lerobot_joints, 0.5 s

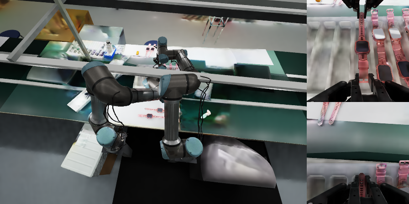R joints 100 -46 65 -118 -91 -174, 771 -8 99, 16 1 -99, 8 -100 0, 17. L joints 42 -70 111 -146 -72 -230, 567 -23 95, 40 3 -92, 8 -100 0, 24. Camera -159 -21 1058, 47 3 -88, 10 -99 2
{"right_j1.pos": 100.4, "right_j2.pos": -45.9, "right_j3.pos": 65.1, "right_j4.pos": -118.2, "right_j5.pos": -91.0, "right_j6.pos": -174.1, "right_grip.pos": 20, "left_j1.pos": 42.0, "left_j2.pos": -70.0, "left_j3.pos": 110.9, "left_j4.pos": -145.9, "left_j5.pos": -71.5, "left_j6.pos": -230.0, "left_grip.pos": 28}

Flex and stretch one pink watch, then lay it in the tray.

{"right_j1.pos": 100.5, "right_j2.pos": -45.3, "right_j3.pos": 66.0, "right_j4.pos": -119.4, "right_j5.pos": -90.9, "right_j6.pos": -174.1, "right_grip.pos": 0, "left_j1.pos": 42.0, "left_j2.pos": -69.0, "left_j3.pos": 111.4, "left_j4.pos": -147.2, "left_j5.pos": -71.6, "left_j6.pos": -230.0, "left_grip.pos": 0}
